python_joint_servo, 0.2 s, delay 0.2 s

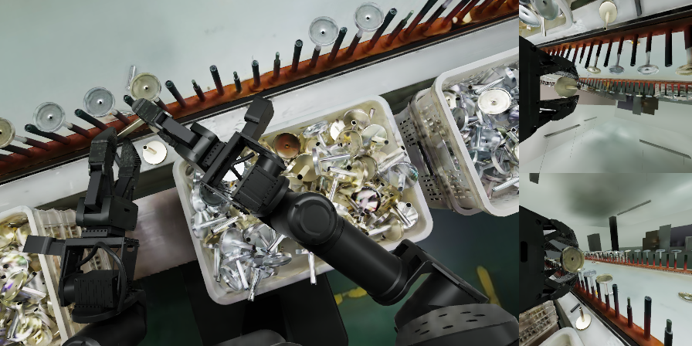R joints 10 -21 28 -127 -107 1 -27, 427 33 288, 75 62 -24, -25 -7 -97, 63. L joints 31 20 -24 -139 96 -16 19, 400 77 292, 93 -30 -21, 24 8 97, 42. Camera 200 -118 827, 11 -3 -99, -31 -95 -1
right.servo_j([0.176, -0.366, 0.496, -2.223, -1.874, 0.010, -0.469])
right.gripper.move(0.063)
left.servo_j([0.542, 0.343, -0.428, -2.431, 1.678, -0.281, 0.339])
left.gripper.move(0.042)

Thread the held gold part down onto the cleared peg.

right.servo_j([0.157, -0.428, 0.483, -2.224, -1.830, 0.023, -0.468])
right.gripper.move(0.050)
left.servo_j([0.638, 0.473, -0.353, -2.490, 1.749, -0.302, 0.273])
left.gripper.move(0.046)
